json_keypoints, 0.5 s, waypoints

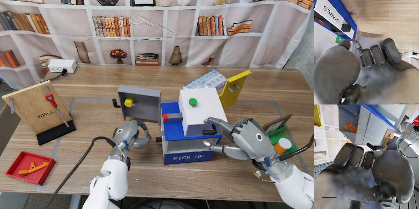R 416 -85 275, 51 76 -40, -58 -4 -82, 53, tips -63 -125 239, -58 -189 240, -21 -135 138, -1 -137 134, 13 -143 127. L 505 98 113, 32 -55 -77, 85 52 -2, 0, tips -55 162 209, -56 169 211, -33 154 123, -15 157 118, 1 164 112. Camera 107 65 789, 63 0 -78, 0 -100 0
{"right": {"points": [354.3, -176.1, 323.2, 437.0, -83.7, 304.7, 394.9, -86.7, 245.2], "thumb": [-62.6, -124.6, 239.3], "index": [-58.5, -188.9, 239.7], "middle": [-20.8, -135.1, 138.1], "ring": [-0.6, -136.7, 133.6], "little": [13.3, -142.7, 127.1]}, "left": {"points": [466.1, 163.5, 206.0, 513.2, 102.9, 113.2, 496.2, 92.4, 113.6], "thumb": [-54.7, 161.8, 209.4], "index": [-56.0, 168.7, 210.7], "middle": [-32.7, 154.1, 123.5], "ring": [-14.6, 157.1, 117.6], "little": [1.0, 164.0, 112.5]}}

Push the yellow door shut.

{"right": {"points": [342.1, -195.2, 334.9, 426.8, -102.7, 319.0, 380.7, -106.1, 254.0], "thumb": [-63.6, -122.6, 239.3], "index": [-59.5, -191.2, 239.8]}, "left": {"points": [480.9, 154.6, 272.5, 524.6, 93.7, 178.2, 506.8, 84.6, 178.0], "thumb": [-54.8, 161.7, 209.5], "index": [-55.9, 168.5, 210.6]}}
